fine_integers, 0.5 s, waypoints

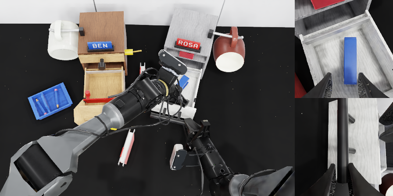R 303 -133 51, 86 30 -40, 46 -13 88, 13. L 400 -87 96, 47 -34 -82, -61 -79 -2, 30. Camera 22 -14 884, 40 -1 -92, -2 -100 0
30316,-13313,5075,15633,16560,13175,1286,39980,-8739,9605,26806,-9210,8617,3036

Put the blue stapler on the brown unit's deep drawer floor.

30322,-13314,5076,15635,16544,13167,0,39887,-9527,9657,26634,-9376,8577,3086
